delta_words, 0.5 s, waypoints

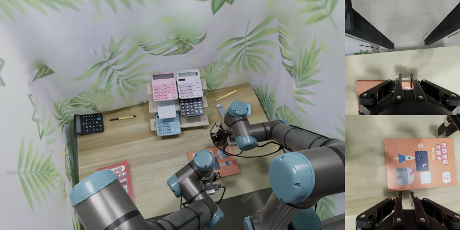R 235 1182 547, -10 100 -2, -99 -10 -14, 25. L 145 1176 340, 11 99 2, -98 11 -16, 25. Camera 1201, 0 86 51, 100 0 0

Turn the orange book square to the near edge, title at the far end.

R right 0 tipaway 0 close 1 L right 6 down 3 near 2 tipaway 0 close 1
